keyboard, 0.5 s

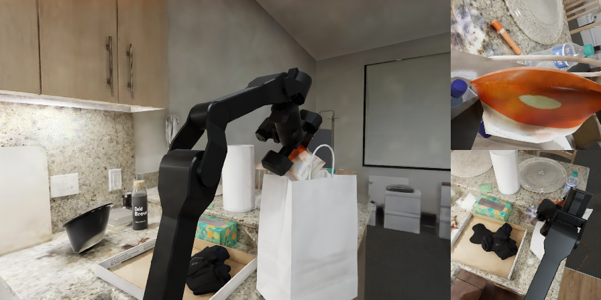R 190 57 651, 34 61 71, 62 -72 32, 76. Camera 443, 0 6 100, 100 1 0

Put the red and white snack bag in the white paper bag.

> w1 e1 x2
